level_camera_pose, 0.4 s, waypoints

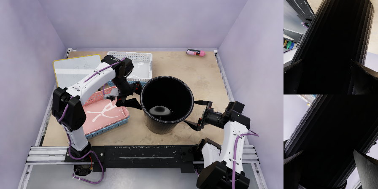R 226 676 283, -70 48 54, -23 56 -79, 92. L 1 667 329, 46 80 -38, 20 33 92, 88. Camera 857, 0 87 48, 100 0 0
R556669321430548554477556421092 L500667332546580462520533592088

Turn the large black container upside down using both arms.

R553668319424542550476554419092 L507664331555572458528531591088
